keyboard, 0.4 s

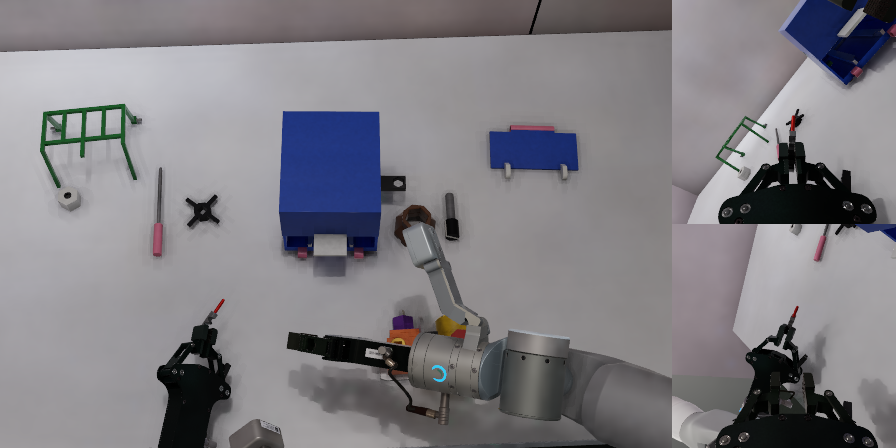R -35 919 317, -89 37 27, 44 86 27, 20. L -151 967 339, 14 -2 99, 64 77 -8, 6. Camera 1039, 0 89 45, 100 0 0

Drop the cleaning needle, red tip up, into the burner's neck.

R> a29 f1 s2 k10 e6 x1 L> d16 r5 s31 i4 e7 j9 x6
